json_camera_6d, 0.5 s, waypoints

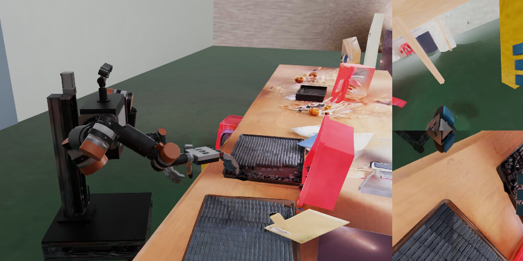R 35 200 1682, -2 93 37, -100 -1 -3, 142, tips -102 -33 150, -164 -200 127, -134 -218 125, -105 -237 123. L -129 264 2646, 87 25 42, 31 39 -87, 144, tips -104 36 147, -157 204 127, -127 221 126, -95 234 127. Base. Head 0 24. Camera 854, 0 -94 -34
{"right": {"position": [0.035, 0.200, 1.682], "rotation": [0.024, 0.372, -0.928, -1.000, -0.010, -0.030], "gripper": 0.142, "thumb": [-0.102, -0.033, 0.150], "index": [-0.164, -0.200, 0.127], "middle": [-0.134, -0.218, 0.125], "ring": [-0.105, -0.237, 0.123]}, "left": {"position": [-0.129, 0.264, 2.646], "rotation": [0.383, -0.886, -0.260, 0.309, 0.388, -0.868], "gripper": 0.144, "thumb": [-0.104, 0.036, 0.147], "index": [-0.157, 0.204, 0.127], "middle": [-0.127, 0.221, 0.126], "ring": [-0.095, 0.234, 0.127]}, "base": [0.000, 0.000, 0.000], "head": [0.000, 0.427]}

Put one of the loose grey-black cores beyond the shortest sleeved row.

{"right": {"position": [0.035, 0.200, 1.682], "rotation": [0.022, 0.372, -0.928, -1.000, -0.010, -0.028], "gripper": 0.142, "thumb": [-0.102, -0.034, 0.150], "index": [-0.164, -0.201, 0.127], "middle": [-0.135, -0.219, 0.125], "ring": [-0.105, -0.237, 0.123]}, "left": {"position": [-0.129, 0.264, 2.646], "rotation": [0.382, -0.886, -0.261, 0.309, 0.389, -0.868], "gripper": 0.144, "thumb": [-0.104, 0.036, 0.147], "index": [-0.157, 0.205, 0.127], "middle": [-0.127, 0.221, 0.126], "ring": [-0.095, 0.234, 0.127]}, "base": [0.025, 0.000, 0.040], "head": [0.000, 0.427]}
